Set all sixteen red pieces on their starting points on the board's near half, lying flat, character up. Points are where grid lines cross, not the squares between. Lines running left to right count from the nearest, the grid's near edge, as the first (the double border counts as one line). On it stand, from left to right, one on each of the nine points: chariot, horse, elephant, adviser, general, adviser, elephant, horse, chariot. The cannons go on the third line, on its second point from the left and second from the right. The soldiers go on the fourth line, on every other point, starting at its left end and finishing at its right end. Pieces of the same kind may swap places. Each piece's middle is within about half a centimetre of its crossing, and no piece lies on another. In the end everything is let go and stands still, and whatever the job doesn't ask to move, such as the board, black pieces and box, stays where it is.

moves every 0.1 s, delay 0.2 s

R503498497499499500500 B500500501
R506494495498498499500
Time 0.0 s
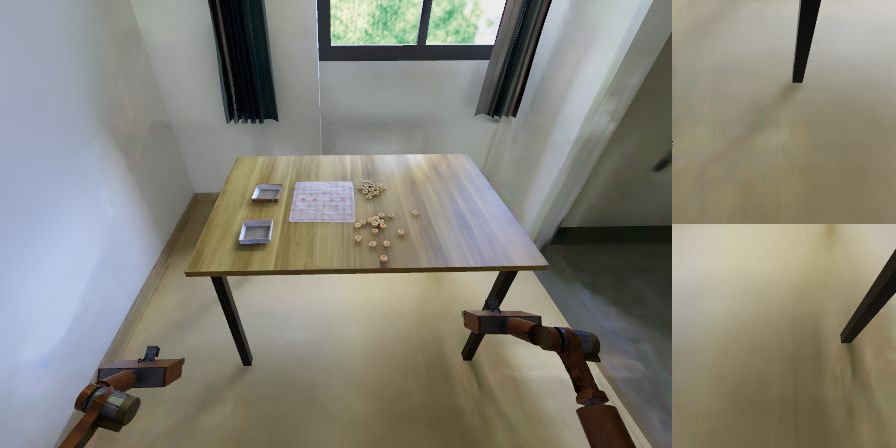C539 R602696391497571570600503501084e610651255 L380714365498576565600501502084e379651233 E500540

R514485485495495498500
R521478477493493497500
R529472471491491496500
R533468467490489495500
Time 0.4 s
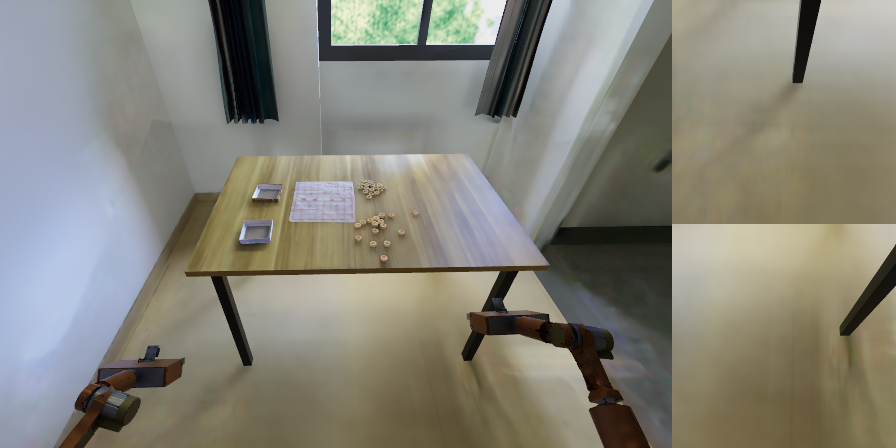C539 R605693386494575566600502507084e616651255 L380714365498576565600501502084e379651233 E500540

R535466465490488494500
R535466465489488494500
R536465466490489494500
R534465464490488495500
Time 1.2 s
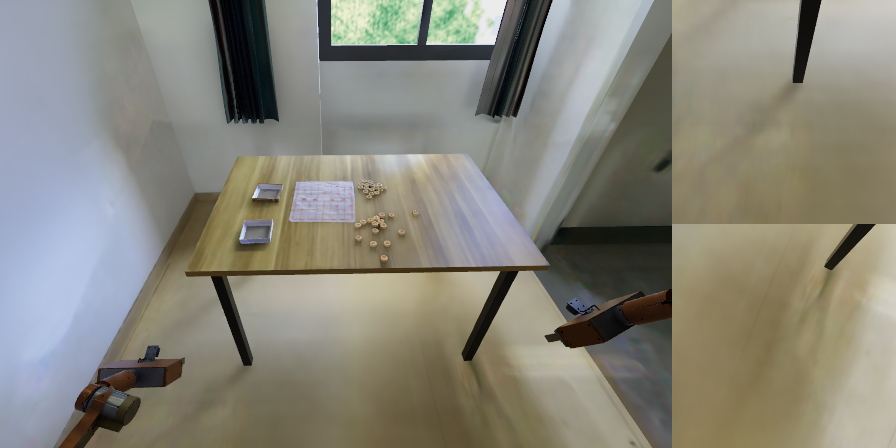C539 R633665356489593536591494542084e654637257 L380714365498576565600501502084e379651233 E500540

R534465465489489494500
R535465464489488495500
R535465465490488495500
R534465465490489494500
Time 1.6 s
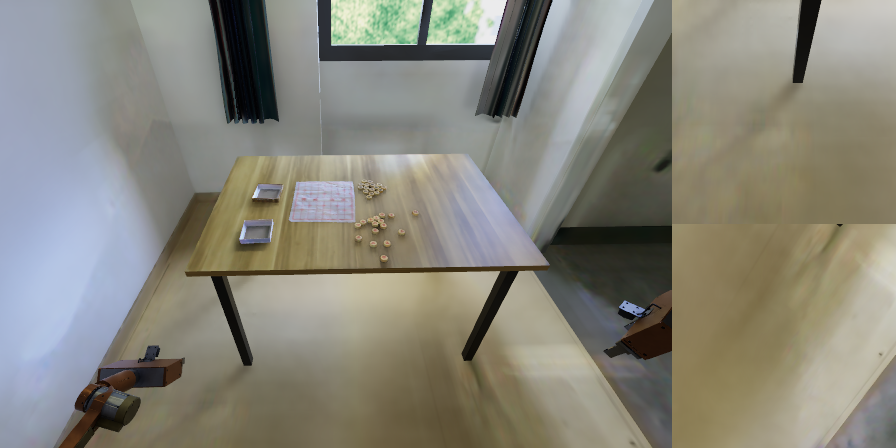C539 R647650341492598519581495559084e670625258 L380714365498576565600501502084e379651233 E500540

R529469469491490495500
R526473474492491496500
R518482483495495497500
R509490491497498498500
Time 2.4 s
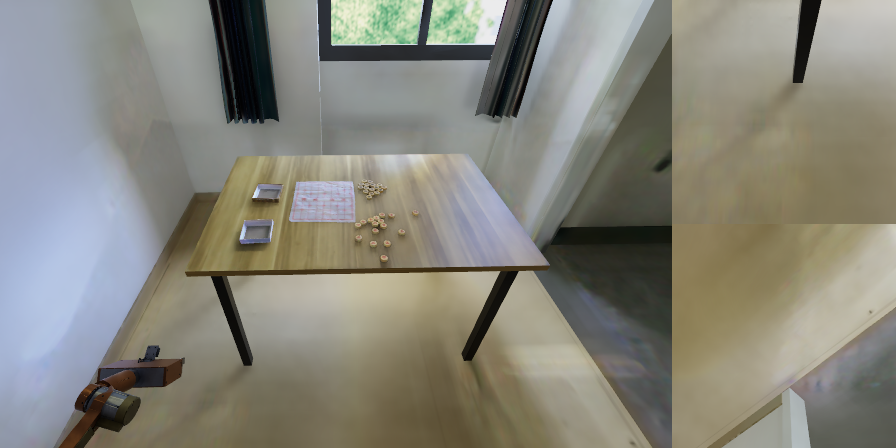C539 R664633323500600500566500575084e686607257 L380714365498576565600501502084e379651233 E500540

B505501506
B510502512
B514503516
B517504519
B518505520
B518505521
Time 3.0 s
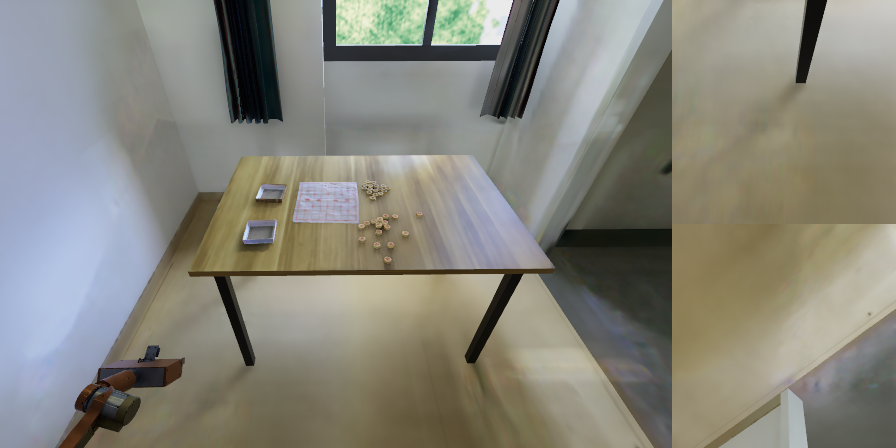C539 R665633326500600500565500576084e688608261 L380714365497576565600501504084e381652233 E500540

B518505521
B518505521
B518505521
B517506521
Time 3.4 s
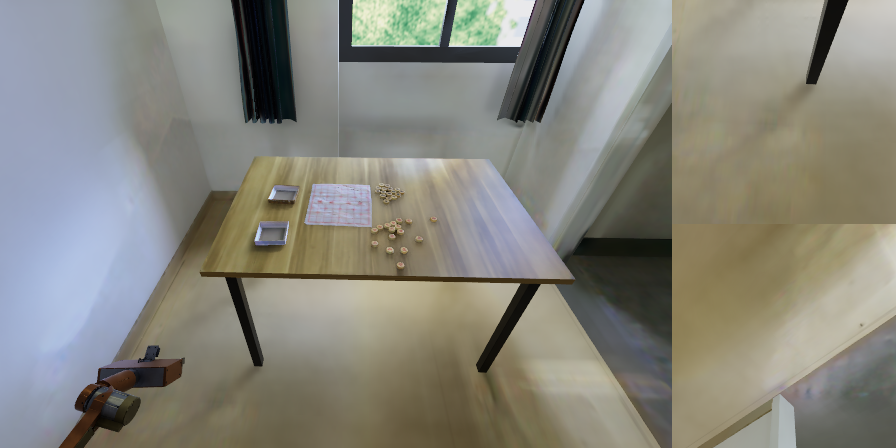C539 R665633322500600500566500575084e686608257 L380714363498576565600501503084e380652231 E500540

B517506521
B517506521
B518505521
B518505521
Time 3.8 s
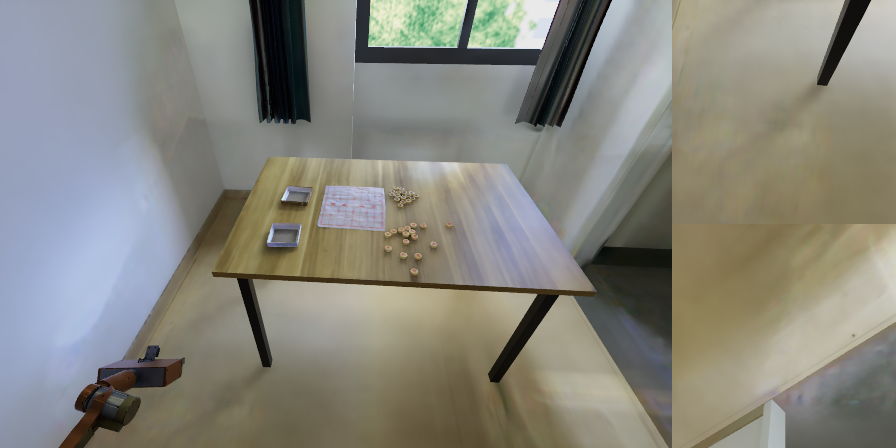C539 R663633324500600500566500575084e684607259 L379713367498576565600501502084e377651236 E500540

B518505521
B518505521
B518505521
B518505521
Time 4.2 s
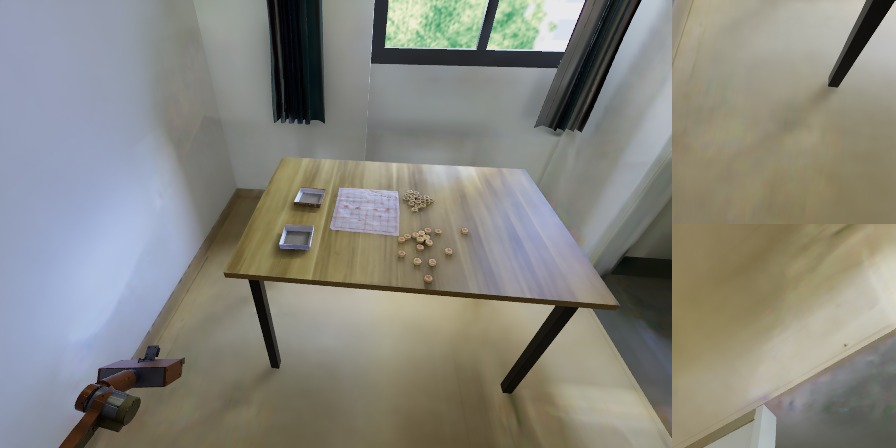C539 R665634324500600500565500576084e687609259 L379715362497576565600501504084e381653231 E500540

B518505521
B518505521
B518505521
B518505520
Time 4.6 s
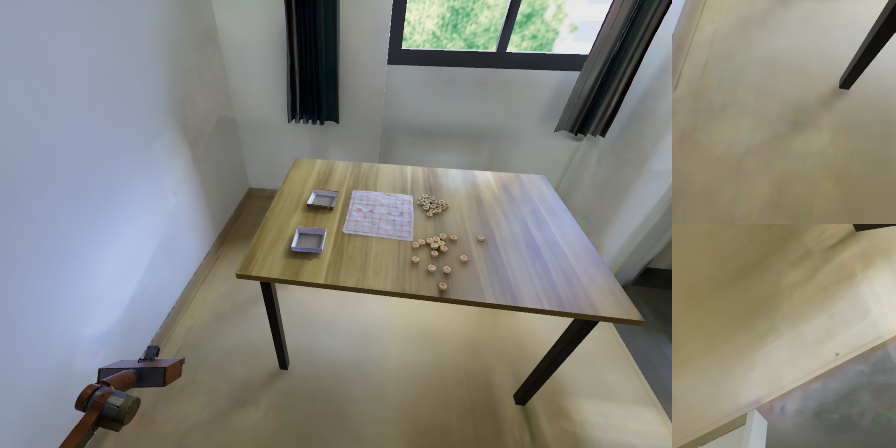C539 R664635319500600500566500575084e686609254 L379716360498576565600501503084e379653229 E500540

B518505520
B518505521
B518505521
B518505521
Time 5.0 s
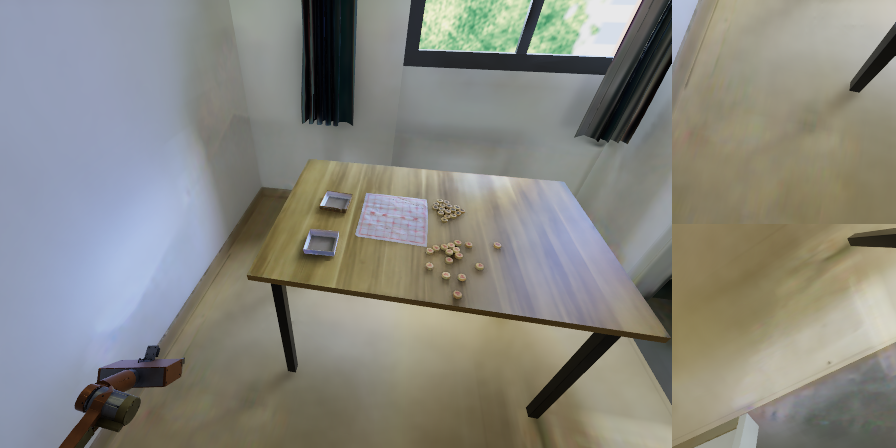C539 R663636322500600500566500575084e685610257 L379717365498576565600501502084e378654233 E500540

B518505521
B518505521
B518505521
B518505521
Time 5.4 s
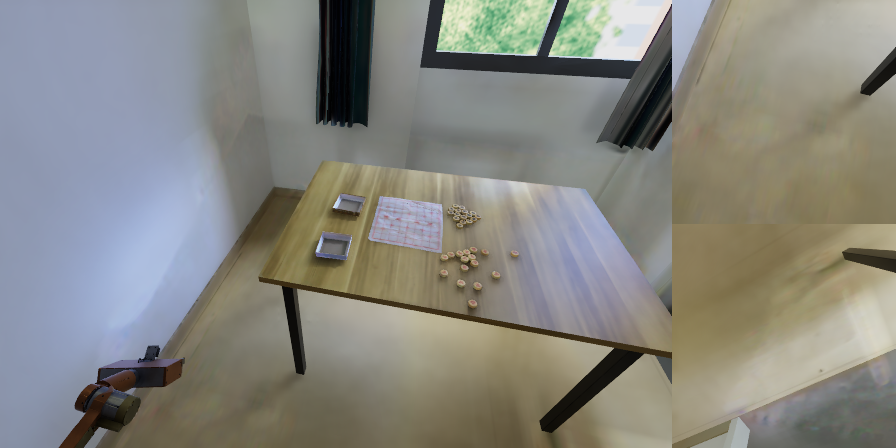C539 R666635319500600500566500575084e688610254 L381716360498576565600501503084e381654229 E500540

B518505521
B518505521
B518505520
B518505521
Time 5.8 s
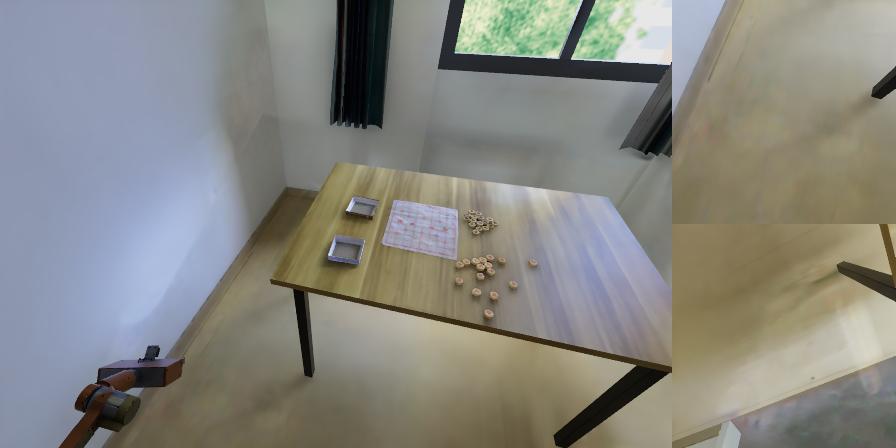C539 R665638320500600500565500576084e687612255 L380719360497576565600501503084e380656228 E500540

B518505521
B518505521
B518505521
B518505521
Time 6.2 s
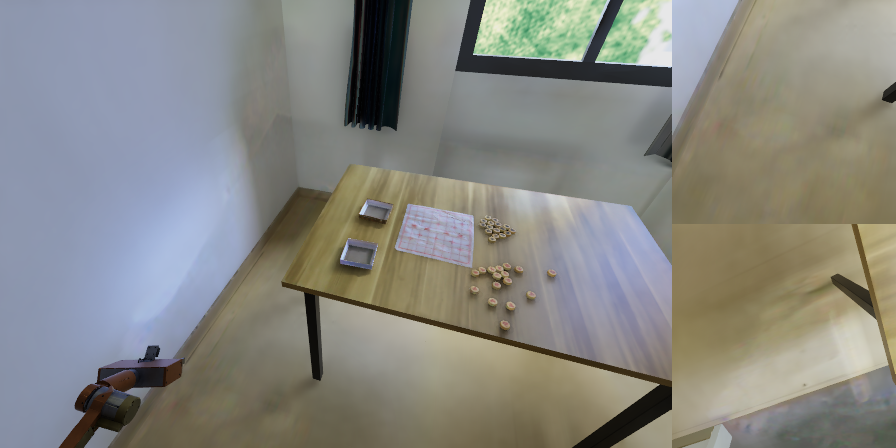C539 R669638319500600500566500575084e690612254 L384719362498576565600501502084e383656231 E500540

B518505520
B518504521
B518504521
B518504521
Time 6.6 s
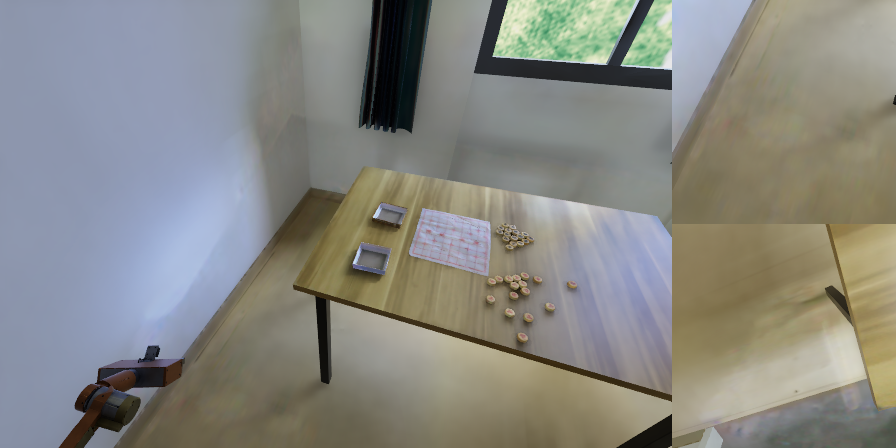C539 R666634321500600500566500576084e688609256 L381715362497576565600501503084e381653230 E500540

B518505521
B518505521
B518505521
B518505521
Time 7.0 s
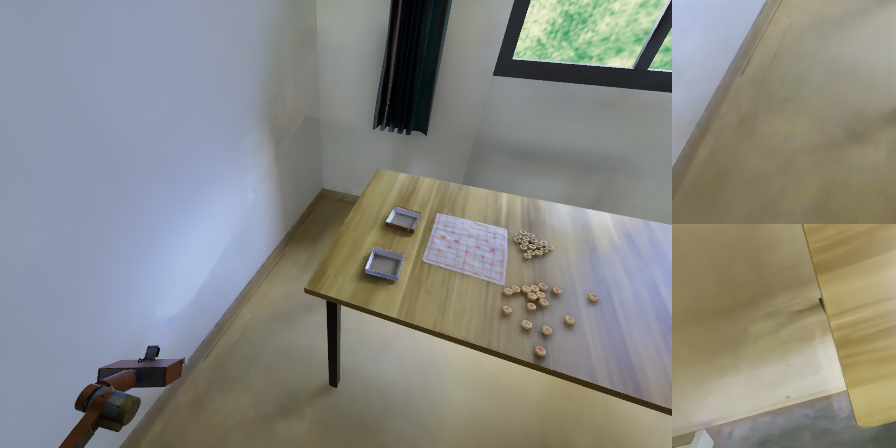C539 R667633323500600500566500575084e689607258 L382714363497576565600501503084e382651232 E500540

B518505520
B518505520
B518505521
B518505521
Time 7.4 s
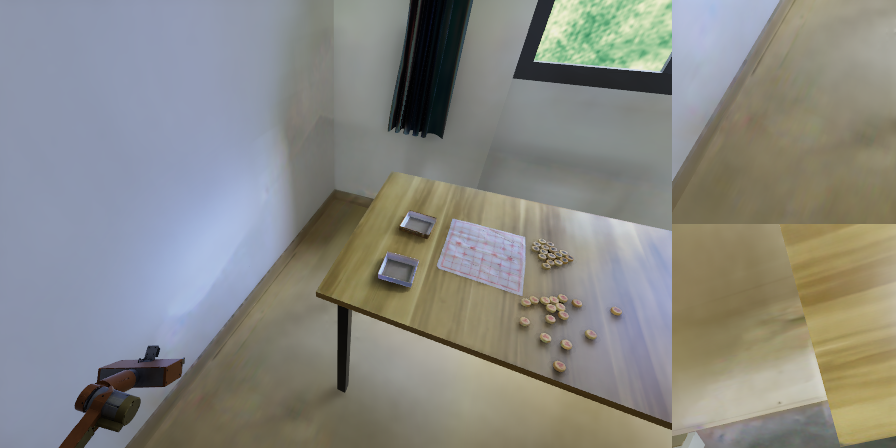C539 R666633323500600500565500576084e689608258 L381714361497576565600501504084e382652230 E500540

B518505521
B518505521
B518504521
B518504521
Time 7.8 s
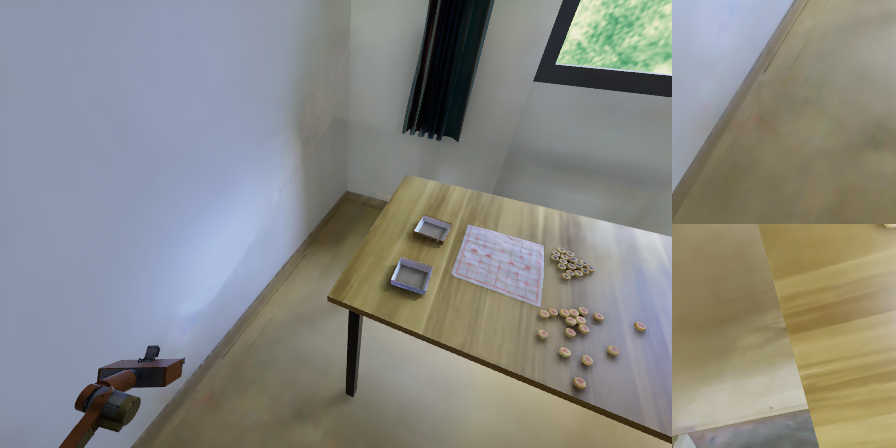C539 R661636321500600500565500576084e683611256 L375717361497576565600501503084e376655229 E500540

B518504521
B518505521
B518505520
B518505521
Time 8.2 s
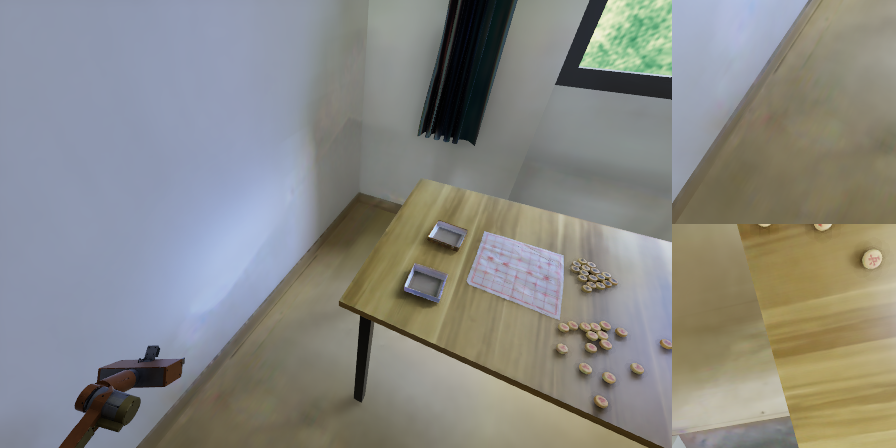C540 R666635321500600500566500575084e688609256 L382716363498576565600501503084e381653231 E500540

B518505521
B518504521
B518504521
B518504521
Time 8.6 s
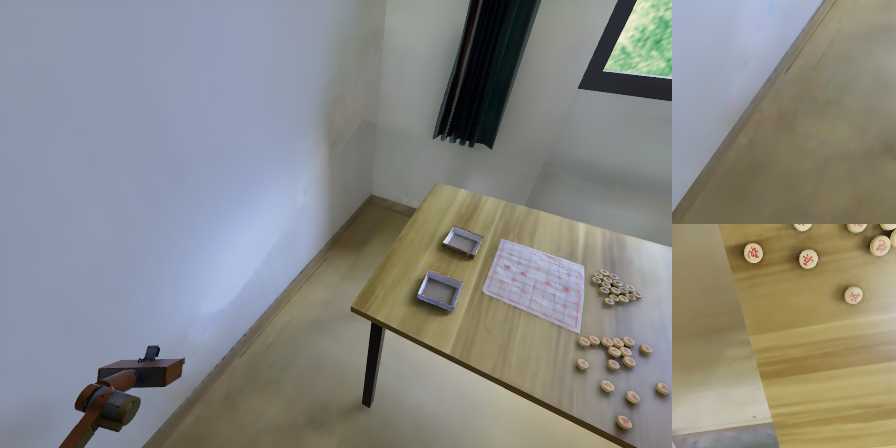C539 R669633319500600500566500575084e691608253 L385714361498576565600501503084e384651229 E500540

B518505521
B518505521
B518505521
B518504521
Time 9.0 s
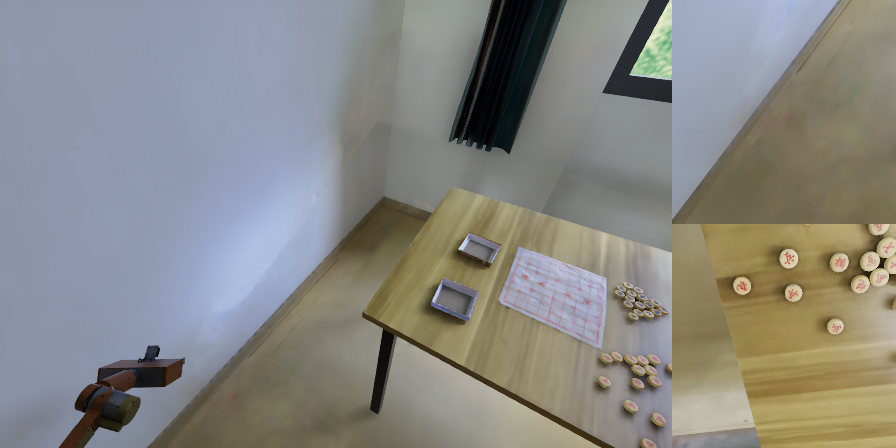C539 R666633323500600500566500576084e688607258 L381714363497576565600501503084e381651232 E500540

B518504521
B519504520
B519505520
B519505521
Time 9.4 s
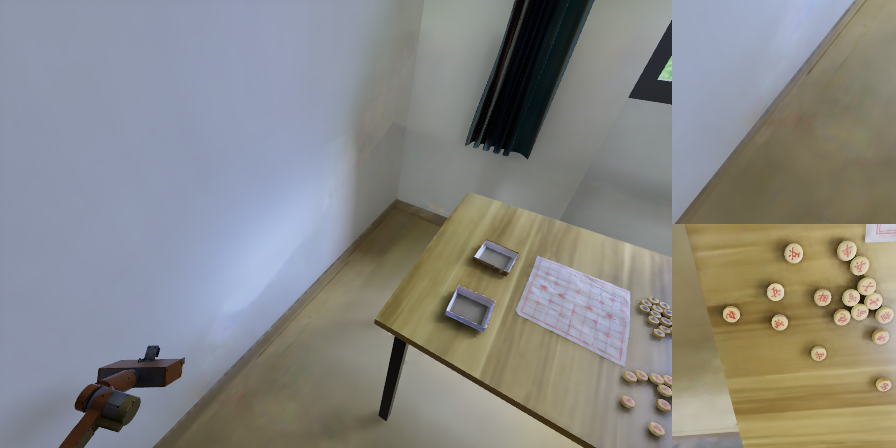C539 R668634324500600500565500576084e690608259 L383715363497576565600501503084e384652232 E500540

B518505521
B513503515
B509502510
B505501505
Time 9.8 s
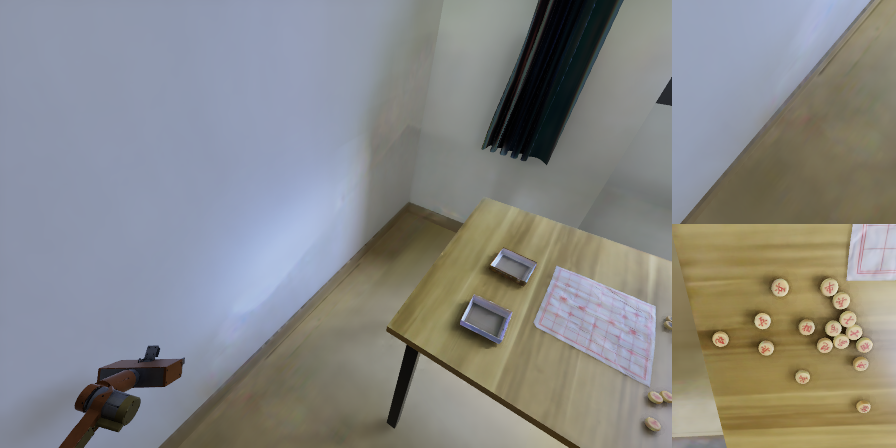C539 R665634323500600500566500575084e687609257 L381715364498576565600501503084e380652232 E500540

hold
hold
hold
hold
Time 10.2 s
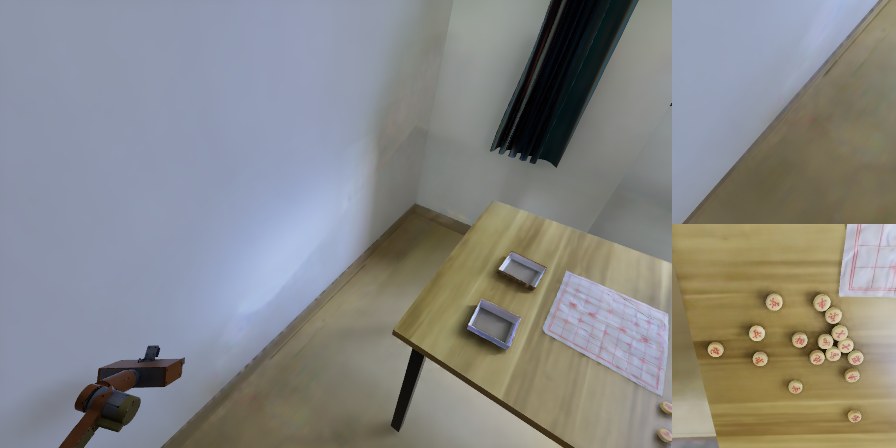C540 R668636320500600500566500575084e689610255 L383717361497576565600501503084e383654229 E497540

E192527
E192527
E237510
E306501
E379501
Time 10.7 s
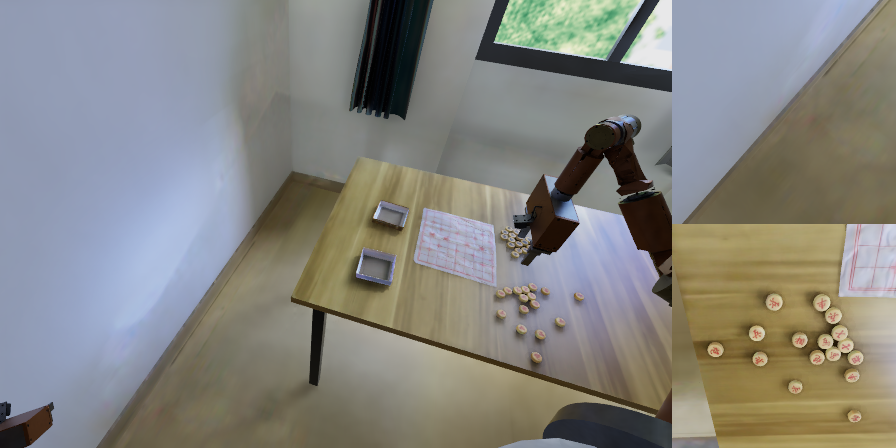C544 R620633378500600500532500595084e665607326 L341714307473576559591501541084e391651186 E472545

E449500
E490500
hold
hold
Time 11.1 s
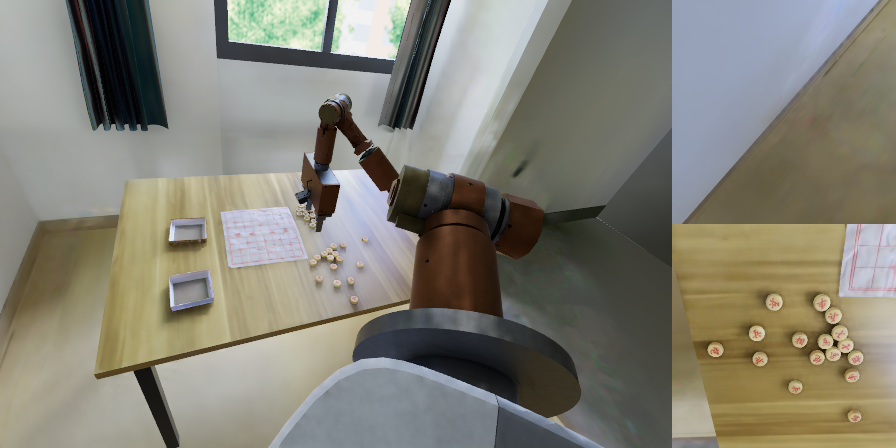C538 R509634421500600500466500594084e576609408 L333715192442576529546501589084e448653128 E438545

R502509500500500501460
R504517501500500501460
R509538502500500500468
R513557503500500499484
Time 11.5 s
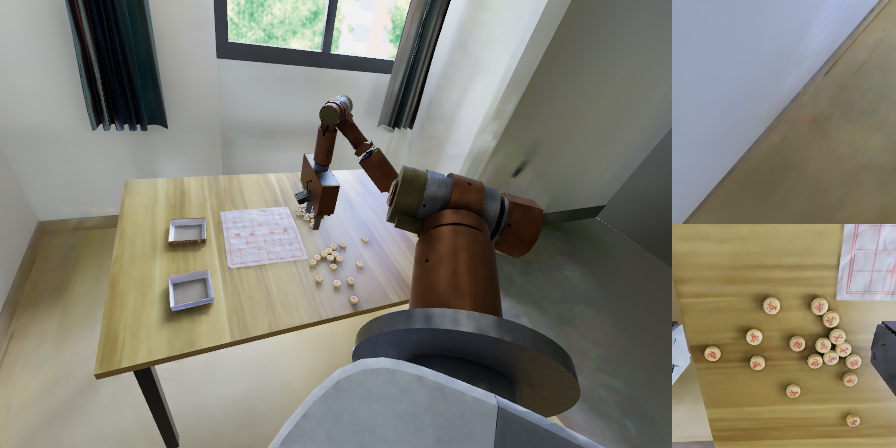C538 R508636421499600500466500594056e578610406 L333715192442576529546501589084e448653128 E438545

R516565502499500499494
R517568502
R516566502
R516562502
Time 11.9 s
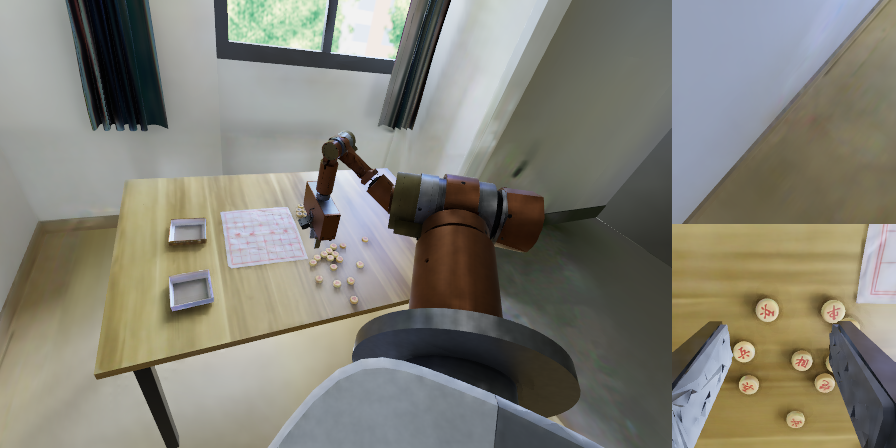C538 R513659423499600500466499594033e587616396 L333715192442576529546501589084e448653128 E438545

R512545501
R507526500
R505516498
R503512495
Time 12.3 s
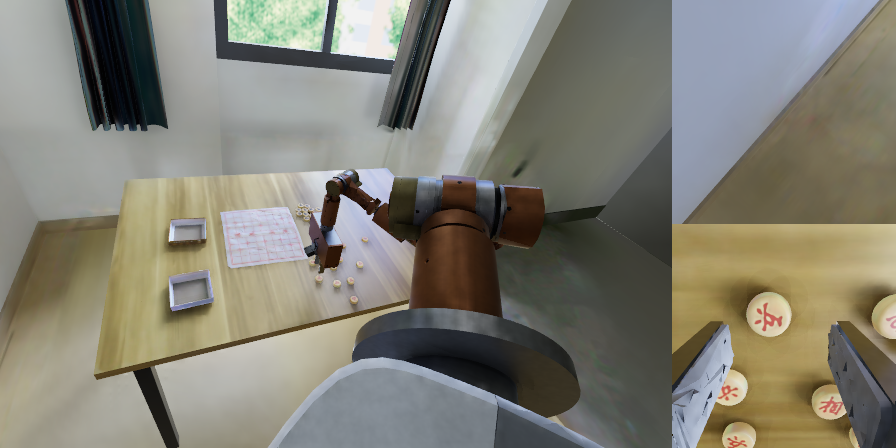C538 R519682423500600499466501594033e594621387 L333715192442576529546501589084e448653128 E438545

R502506497
R501502499
hold
hold
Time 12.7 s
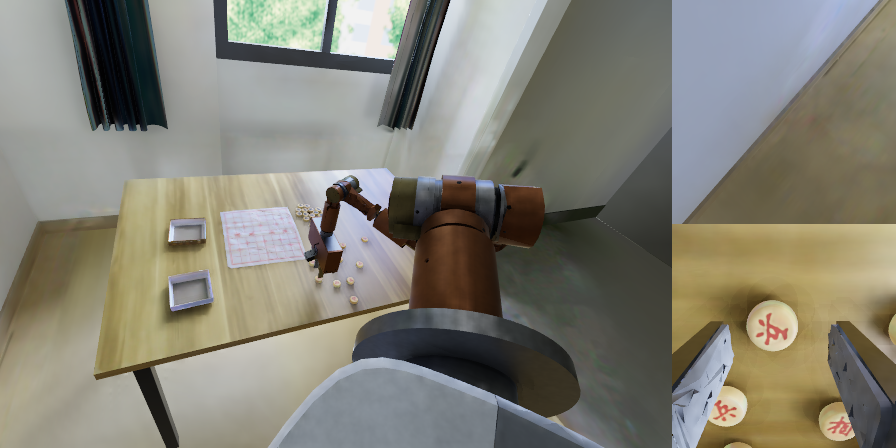C538 R519686422499600499466500594033e595622384 L333715192442576529546501589084e448653128 E438545

R502507500
R504515499
R503515498
R502513498
R502510499
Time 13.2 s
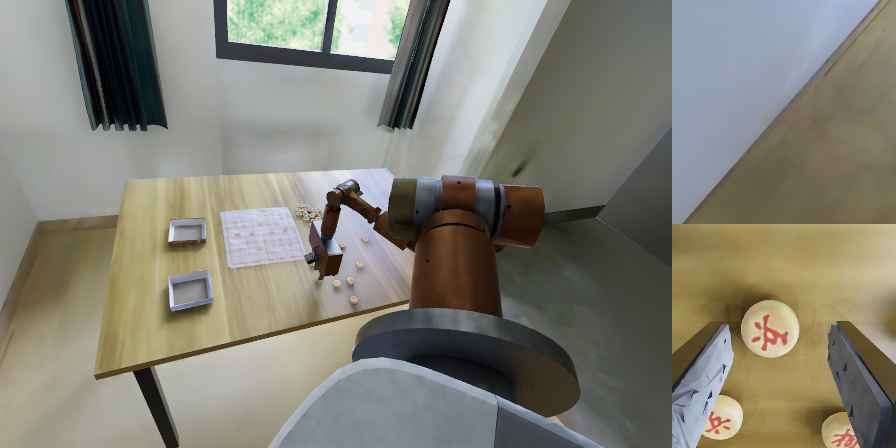C538 R520689422499600500466500594033e595623383 L333715192442576529546501589084e448653128 E438545

R502508499
R501505499500500500479
R500503500500500500479
R500501500500500500490
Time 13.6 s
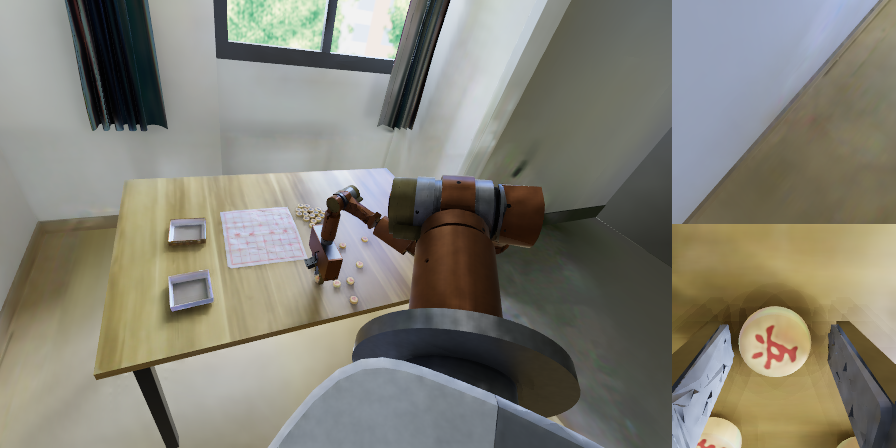C538 R521693422499600500466500594028e595624382 L333715192442576529546501589084e448653128 E438545

R500500500500500500490
R500501500500500500490
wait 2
R500491500
R501481500
R494484503
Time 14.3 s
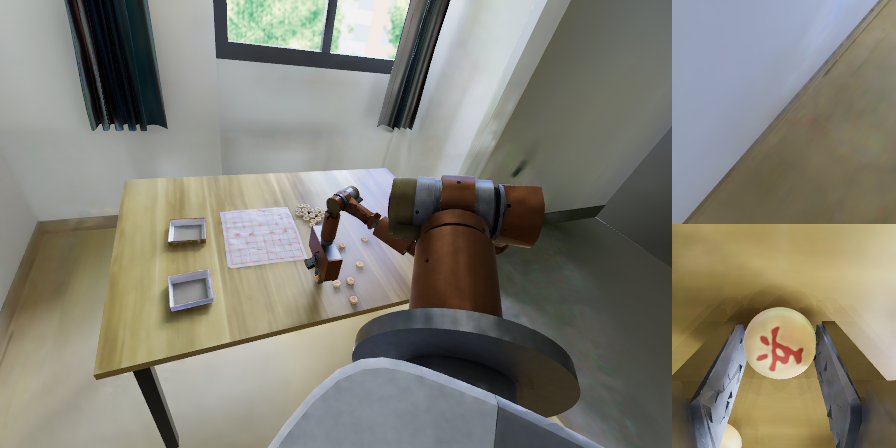C538 R521693422499600499466500594023e595624382 L333715192442576529546501589084e448653128 E438545

R483488507
R464492513
R448494519
R439495522
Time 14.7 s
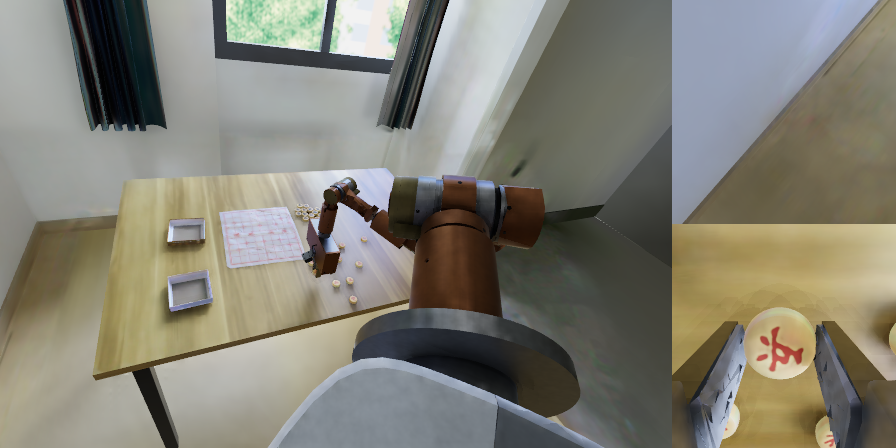C538 R516688423500600499466501594023e590623386 L333715192442576529546501589084e448653128 E438545

R436495524
R433494524
R433494524
R433495524
